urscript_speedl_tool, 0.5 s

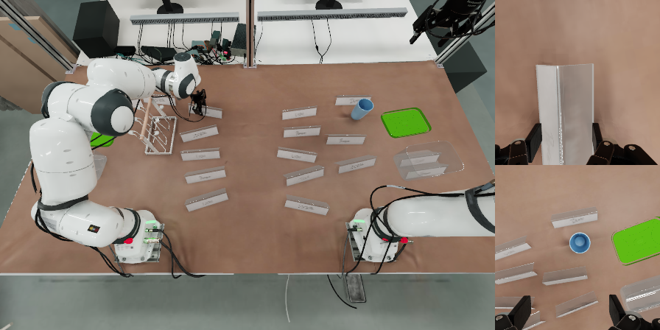R 593 468 608, 0 100 1, 99 0 -16, 88. L -269 926 691, 0 100 0, 23 0 97, 61. Camera 936, -1 94 35, 100 1 0

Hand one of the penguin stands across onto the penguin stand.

speedl(in_tool([-0.025, -0.138, 0.054, 0.01, -0.08, 0.38]), a=5) # right
rq_move(0) # right
speedl(in_tool([0.001, -0.001, -0.036, 0.00, 0.00, 0.00]), a=5) # left
rq_move(198) # left
